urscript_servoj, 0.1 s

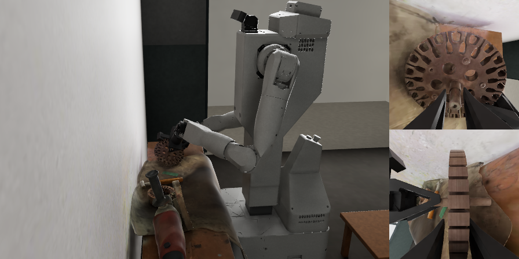R joints 25 -19 -5 101 -51 -35 33, 432 -225 70, 67 69 -28, 25 -57 -78, 33. L joints 16 15 -53 -98 93 32 -48, 465 -169 89, 31 -56 -77, -12 -82 55, 25. Camera 547 1797 919, -10 -93 -34, -99 11 0
servoj([0.4286, -0.3261, -0.0954, 1.7564, -0.8896, -0.6114, 0.5724]) # right
rq_move(162) # right
servoj([0.2822, 0.2668, -0.9167, -1.7045, 1.6207, 0.5606, -0.8419]) # left
rq_move(184) # left

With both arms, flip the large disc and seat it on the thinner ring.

servoj([0.4287, -0.3269, -0.0948, 1.7563, -0.8903, -0.6107, 0.5702]) # right
rq_move(255) # right
servoj([0.2822, 0.2672, -0.9166, -1.7043, 1.6217, 0.5619, -0.8397]) # left
rq_move(255) # left
